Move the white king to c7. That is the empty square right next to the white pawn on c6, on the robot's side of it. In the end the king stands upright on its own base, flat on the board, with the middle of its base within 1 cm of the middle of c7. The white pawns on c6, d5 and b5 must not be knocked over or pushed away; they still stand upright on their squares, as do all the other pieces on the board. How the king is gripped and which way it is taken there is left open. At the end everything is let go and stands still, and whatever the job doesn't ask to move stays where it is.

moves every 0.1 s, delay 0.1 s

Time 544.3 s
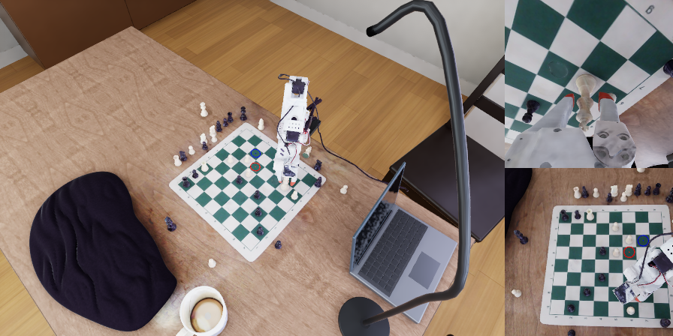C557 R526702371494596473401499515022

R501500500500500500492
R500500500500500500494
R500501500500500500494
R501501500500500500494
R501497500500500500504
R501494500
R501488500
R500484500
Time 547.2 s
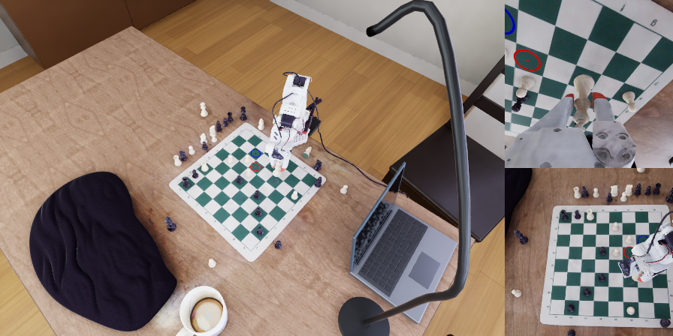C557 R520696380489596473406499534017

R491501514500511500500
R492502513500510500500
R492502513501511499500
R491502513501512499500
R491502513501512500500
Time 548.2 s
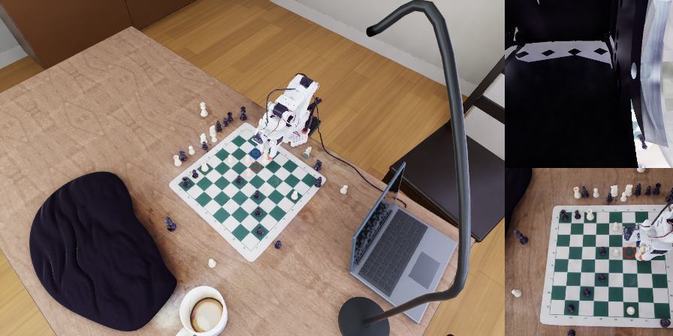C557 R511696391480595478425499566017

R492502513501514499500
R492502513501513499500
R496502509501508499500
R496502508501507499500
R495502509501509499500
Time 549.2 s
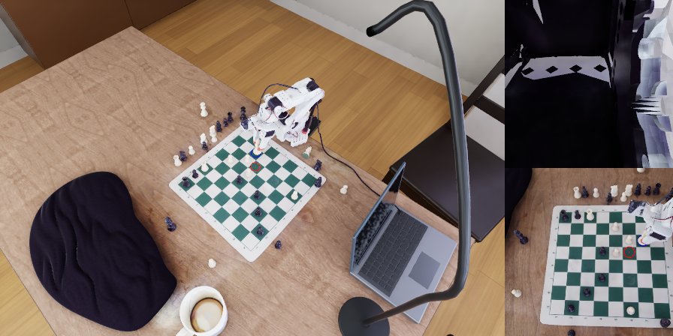C557 R504696400473595486451499587017

R497503506501505499500
R498504504500504500500
R499506502
R499507502
R498506502500502500500
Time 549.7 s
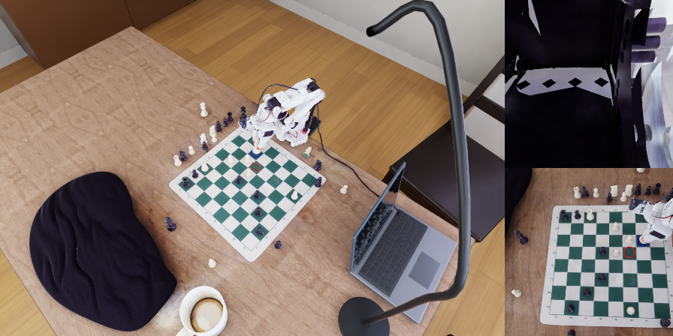C557 R504698402473595487456499590017

R499506502
R500506503501502499500
R500505502
R500505501
R500506501
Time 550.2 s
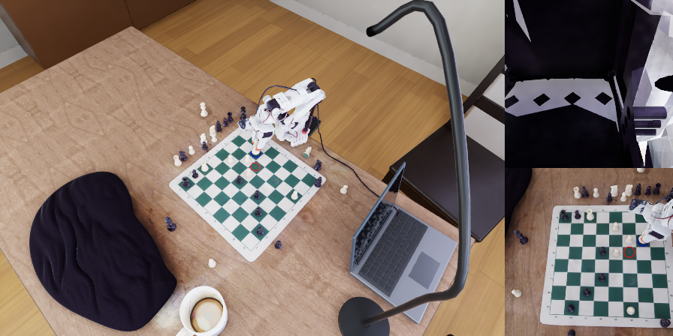C557 R503700402472595488458499591017

R500507501
R501506502
R501506502
R500506501
R500504501
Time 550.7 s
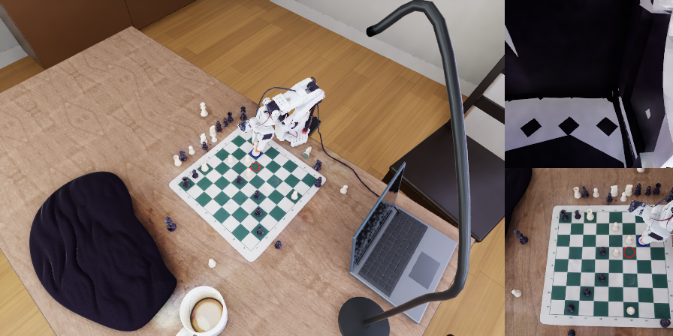C557 R503702402472595488458499591017

R501503501
R500502501
R500502501
hold
R500502501
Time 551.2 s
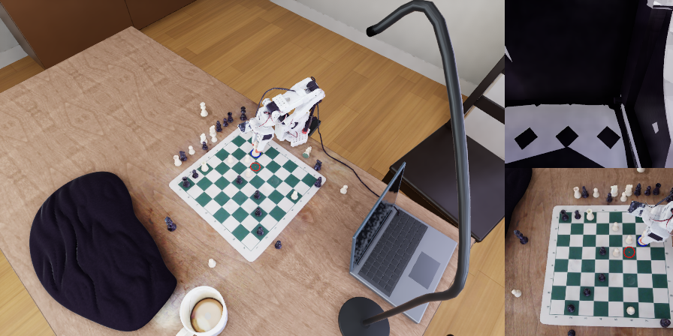C557 R503702402472595488458499591017

R501501501
hold
hold
R500501502500501500514
R499500503500502500508
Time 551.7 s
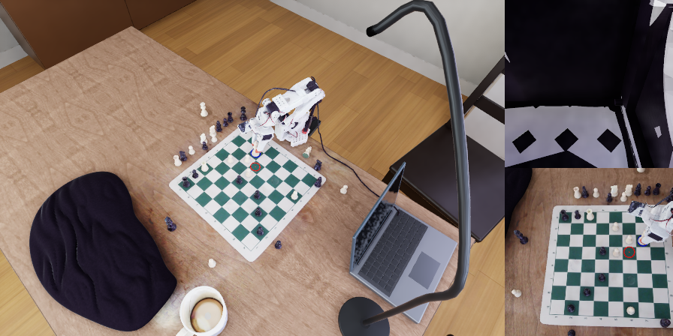C557 R503702402473595488459499591018

R499496503500502500510
R499493503500502500500
R499478501
R499463500
R498452499499500502500
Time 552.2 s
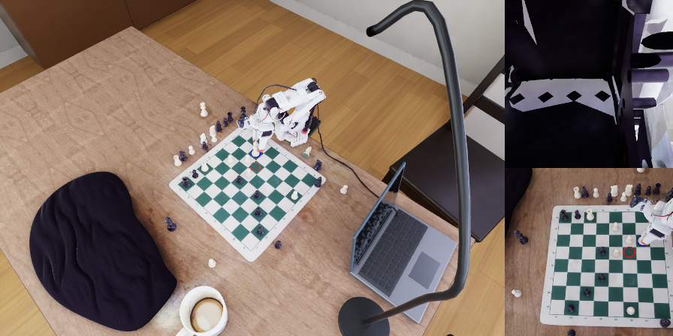C557 R503697404475596491463499593029

R499447499
R499468499
R499490500
hold
hold
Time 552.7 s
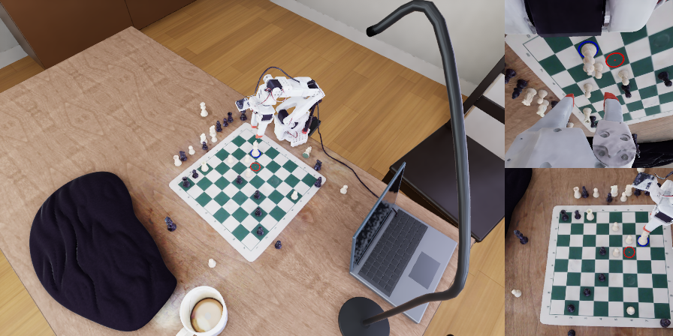C557 R502681403471595489463499593029

hold
hold
hold
hold
hold
hold
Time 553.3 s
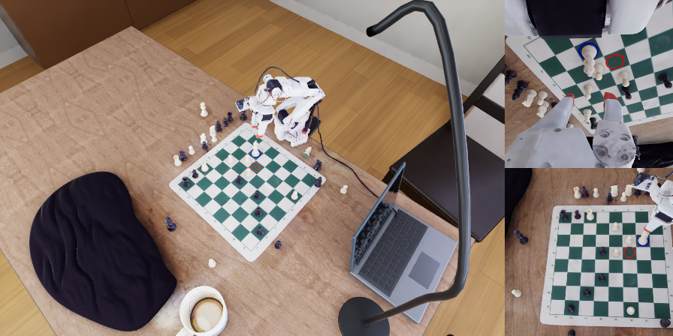C557 R502682404472595490463499593029

hold
hold
hold
hold
hold
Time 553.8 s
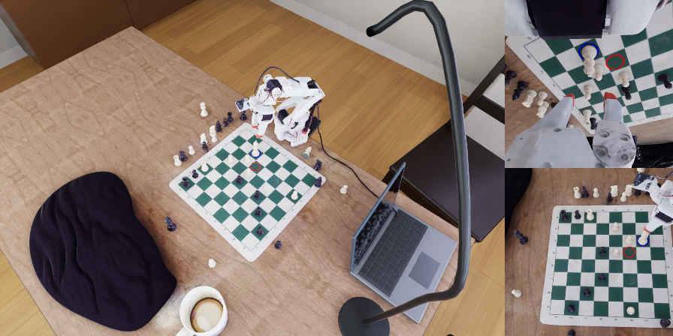C557 R502682404472596490463499593029

done
